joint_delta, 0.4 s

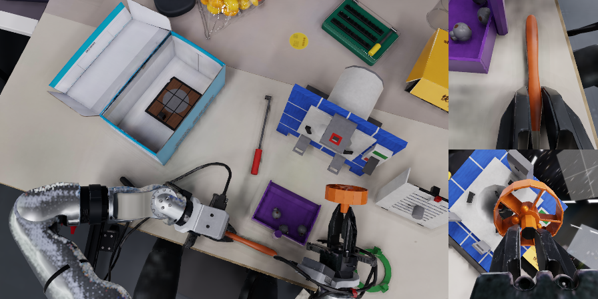R joints 10 -16 -4 -24 -26 -23 3, 293 -144 141, 89 29 34, -3 -71 70, 13. L joints -53 73 -73 -29 -48 12 -29, 192 21 15, 1 -80 -60, -100 0 -1, 12. Camera 140 12 807, 25 11 -96, 39 -92 0

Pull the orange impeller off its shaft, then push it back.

R524581523374514687543487 L504497495498503499500488
